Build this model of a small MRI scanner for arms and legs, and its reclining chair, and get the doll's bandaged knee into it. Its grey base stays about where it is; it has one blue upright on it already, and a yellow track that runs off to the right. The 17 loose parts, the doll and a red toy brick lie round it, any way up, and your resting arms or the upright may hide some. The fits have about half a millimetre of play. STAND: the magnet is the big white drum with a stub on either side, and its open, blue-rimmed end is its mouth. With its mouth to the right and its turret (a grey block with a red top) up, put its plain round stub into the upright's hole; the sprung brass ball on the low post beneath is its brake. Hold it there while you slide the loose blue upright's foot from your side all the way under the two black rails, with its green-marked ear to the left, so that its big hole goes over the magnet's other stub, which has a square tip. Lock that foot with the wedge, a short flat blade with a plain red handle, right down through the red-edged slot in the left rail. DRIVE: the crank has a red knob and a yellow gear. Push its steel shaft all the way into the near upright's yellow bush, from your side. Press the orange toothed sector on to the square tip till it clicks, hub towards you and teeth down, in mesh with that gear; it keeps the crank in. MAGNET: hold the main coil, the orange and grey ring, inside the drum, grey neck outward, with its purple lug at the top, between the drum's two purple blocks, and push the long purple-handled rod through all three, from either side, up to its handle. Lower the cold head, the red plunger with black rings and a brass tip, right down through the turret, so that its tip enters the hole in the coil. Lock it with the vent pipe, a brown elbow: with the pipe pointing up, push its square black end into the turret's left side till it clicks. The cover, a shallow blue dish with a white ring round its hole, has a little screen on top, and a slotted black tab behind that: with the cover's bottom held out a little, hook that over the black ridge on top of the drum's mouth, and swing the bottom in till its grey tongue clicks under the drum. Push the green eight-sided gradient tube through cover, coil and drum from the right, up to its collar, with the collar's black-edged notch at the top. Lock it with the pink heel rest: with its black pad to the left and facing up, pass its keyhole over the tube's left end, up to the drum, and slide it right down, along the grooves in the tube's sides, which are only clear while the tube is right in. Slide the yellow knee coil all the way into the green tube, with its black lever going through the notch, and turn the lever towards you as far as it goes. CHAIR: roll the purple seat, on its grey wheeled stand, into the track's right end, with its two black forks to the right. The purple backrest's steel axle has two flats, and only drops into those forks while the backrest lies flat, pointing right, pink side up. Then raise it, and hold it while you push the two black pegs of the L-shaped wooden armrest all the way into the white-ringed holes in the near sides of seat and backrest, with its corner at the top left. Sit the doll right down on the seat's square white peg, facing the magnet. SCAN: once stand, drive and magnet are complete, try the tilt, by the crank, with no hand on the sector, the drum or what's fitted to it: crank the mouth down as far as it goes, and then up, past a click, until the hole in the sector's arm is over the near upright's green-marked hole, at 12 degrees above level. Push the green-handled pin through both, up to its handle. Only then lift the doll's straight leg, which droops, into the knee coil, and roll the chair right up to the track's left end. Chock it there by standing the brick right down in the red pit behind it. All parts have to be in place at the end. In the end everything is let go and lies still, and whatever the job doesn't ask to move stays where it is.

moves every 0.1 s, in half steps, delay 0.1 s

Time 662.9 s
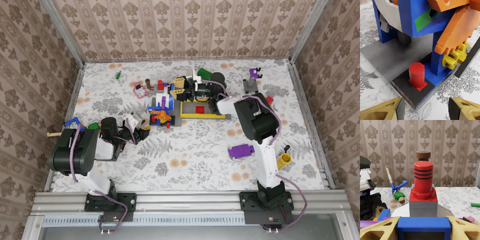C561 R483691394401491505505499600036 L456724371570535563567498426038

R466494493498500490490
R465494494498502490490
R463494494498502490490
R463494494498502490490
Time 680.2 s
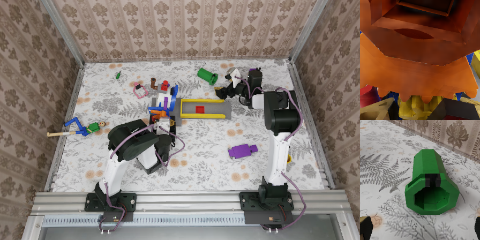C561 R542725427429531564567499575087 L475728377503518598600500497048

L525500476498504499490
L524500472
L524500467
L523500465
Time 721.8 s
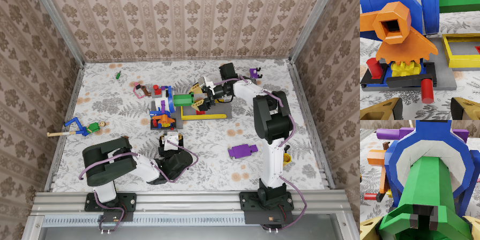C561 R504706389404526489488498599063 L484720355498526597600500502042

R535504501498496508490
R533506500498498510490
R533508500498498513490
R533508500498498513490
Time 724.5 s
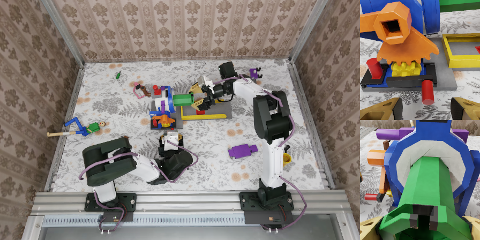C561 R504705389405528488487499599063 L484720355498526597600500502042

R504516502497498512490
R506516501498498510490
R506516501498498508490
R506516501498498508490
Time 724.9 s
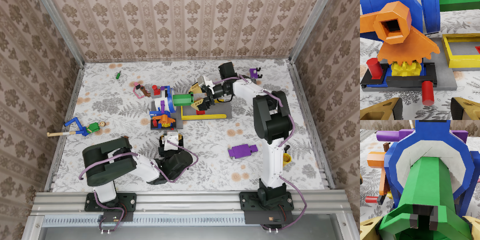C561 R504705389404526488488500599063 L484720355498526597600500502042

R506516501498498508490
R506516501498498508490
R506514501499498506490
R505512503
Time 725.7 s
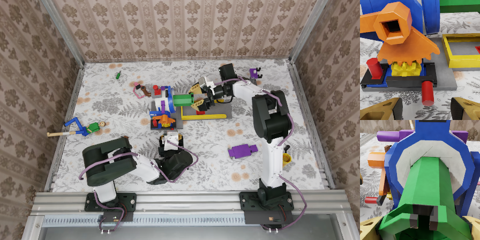C561 R504706389403522487487500599063 L484720355498526597600500502042

R504506500
R504506500
R505506498
R504504497
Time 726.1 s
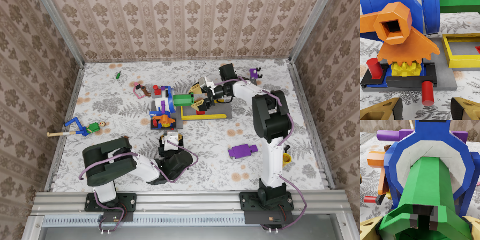C561 R504706390403522487486498599063 L484720355498526597600500502042

R504504497
R503504499
R503504499
R503504499
R503504499
R503504499
R503504499
R503504499
R503502499
R503502499497502496490
R503500499
R503500499498502495490
R503498499499502493490
R503498499497502492490
R503496499498502490490
R503496499498502490490
R503494499498502490490
R501494498496502489490
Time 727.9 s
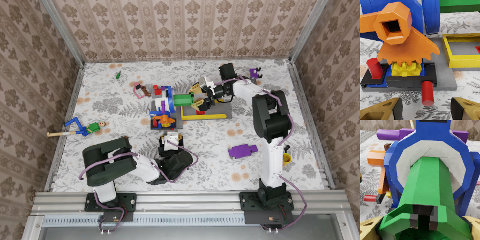C561 R504706390404524487486498599063 L484720355498526597600500502042

R501494498496502489490
R501492498496502489490
R501492498497502488490
R501492498495502487490
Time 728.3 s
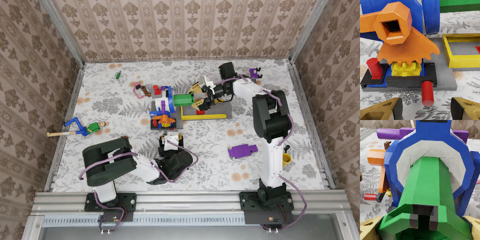C561 R504706390404526487486497599063 L484720355498526597600500502042

R501492498495502487490
R499490497494504488490
R499490497494504488490
R499490497494504488490
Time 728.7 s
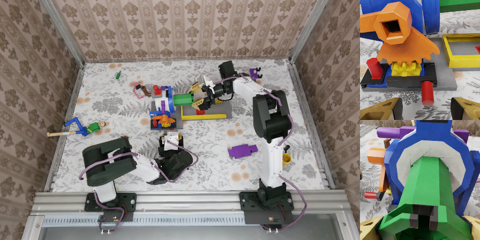C561 R504705390405528487486497599063 L484720355498526597600500502042

R499488497493504486490
R499488497494504484490
R497488496493504486490
R493490497494504488490
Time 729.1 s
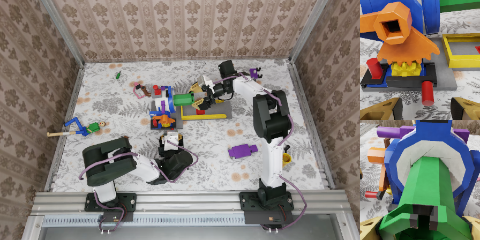C561 R504705390405530487486497599063 L484720355498526597600500502042

R490492498494504488490
R488492497494504488490
R486492498494504488490
R482492496494504488490
R479492497494504488490
R477492498494504488490
R477492498494504488490
R477492498494504488490
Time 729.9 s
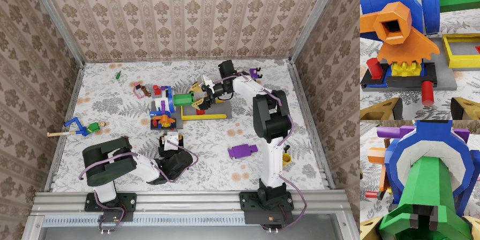C561 R504705390405530487486497599063 L484720355498526597600500502042

R479492499496504489490
R479492499496504489490
R479492499496504489490
R479492499496504489490
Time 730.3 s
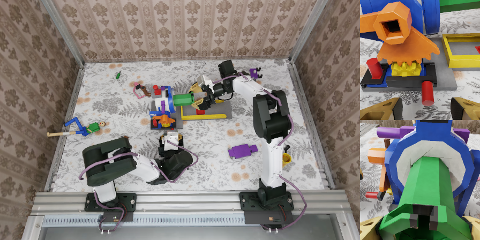C561 R504705389405530487486498599063 L484720355498526597600500502042

R480492500498504490490
R487494500498504490490
R496494500499504493490
R500494500498504495490
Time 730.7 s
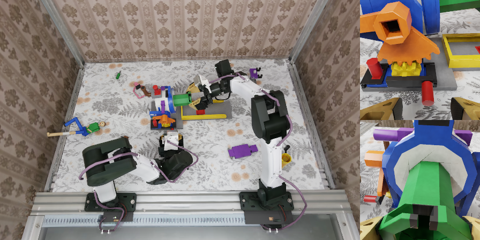C561 R501705389406532487486499599063 L484720355498526597600500502042

R504494500498504495490
R506494501
R506496501
R508496502
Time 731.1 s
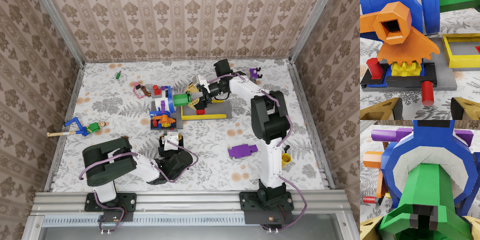C561 R501705389407534487486499599063 L484720355498526597600500502042

R508496502
R506496501
R506496501
R506498501
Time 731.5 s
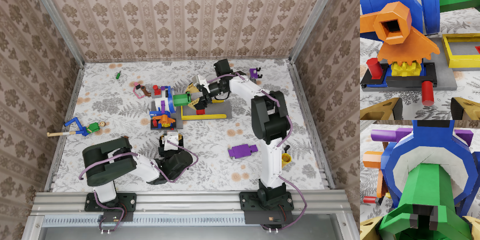C561 R501705389407535488487500599063 L484720355498526597600500502042

R506498501
R506498501
R491500500
R479500499
R468502498
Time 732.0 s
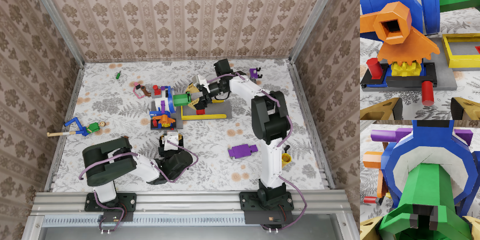C561 R501704389407535488487501599063 L484720355498526597600500502042

R456504499
R448506497
R448508497504496502490
R457508497503496504490
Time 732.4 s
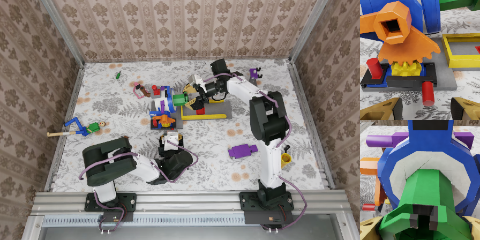C561 R497704389407536488488503599063 L484720355498526597600500502042

R461510499
R461510499504496506490
R459510498505496504490
R459512498505496504490
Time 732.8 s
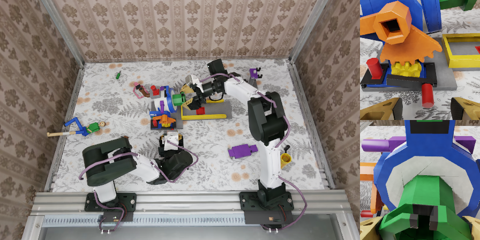C561 R494704389408536489489503599063 L484720355498526597600500502042

R457514497504494506490
R454514498504494506490
R451514497506494507490
R451514497506494507490
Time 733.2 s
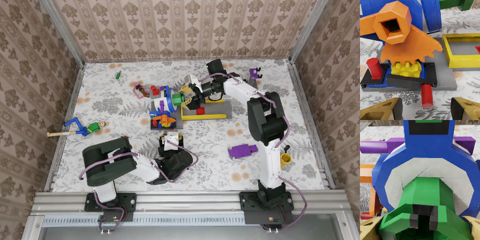C561 R494704389408537489490505599063 L484720355498526597600500502042

R451514497506494507490
R451514497508492506490
R451514497508492506490
R451514497507492508490
R452514495507492508490
R452514495508492506490
R452514495508492506490
R452514495507492508490
R452514495507492508490
R452514495508492506490
R452514495508492506490
R452514495508492506490
R500500500500500500490
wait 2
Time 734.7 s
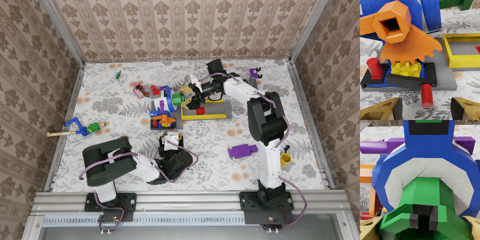C561 R494704389408537489490505599063 L484720355498526597600500502042

R497500501
R496500503
R496500503
R496500503
R496500503503498499490
R496500503504498497490
R496498503506498496490
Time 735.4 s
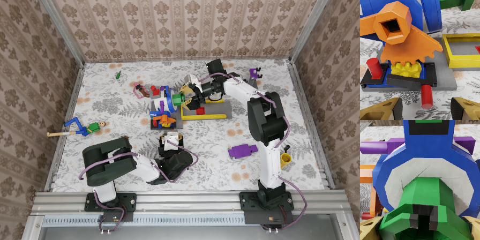C561 R494704389408537489490505599063 L484720355498526597600500502042

R496500505506498496490
R496500505506496496490
R497500505509496495490
R497502505509496495490
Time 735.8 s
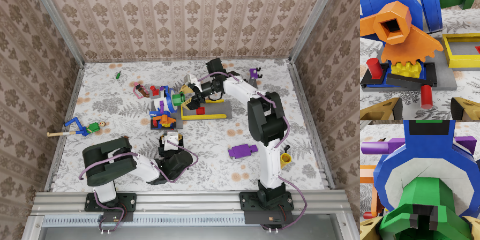C561 R494704388409540489490505599063 L484720355498526597600500502042

R498504504506496496490
R498506504505496498490
R497506505505496498490
R497508505
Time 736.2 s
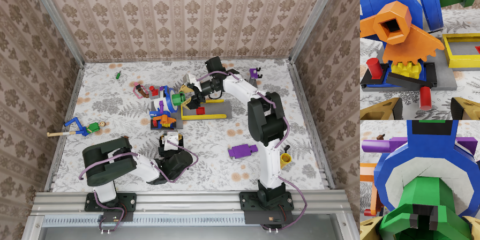C561 R494703388410543489489503599063 L484720355498526597600500502042

R496508505503498499490
R496508505
R494508504503502499490
R494508504
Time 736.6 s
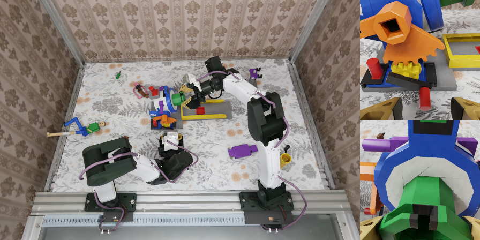C561 R494703388411543489489502599063 L484720355498526597600500502042

R494508504
R494508504502504496490
R494508504
R494508504
R496508503502502496490
R501508503
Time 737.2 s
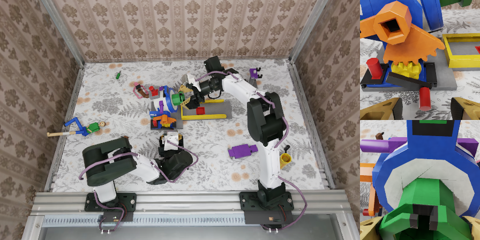C561 R493703389411544489489502599063 L484720355498526597600500502042

R503506504500500496490
R503506504
R504506502500498496490
R503506504
R506506505
R509506504
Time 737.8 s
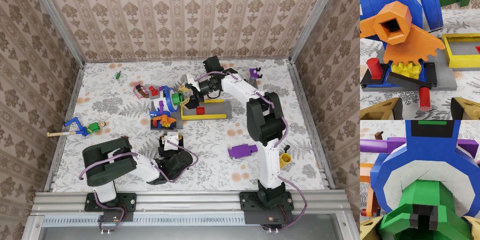C561 R492703389411545489488500599063 L484720355498526597600500502042

R514504504495498497490
R514504504
R512504503495498497490
R513504502494498499490
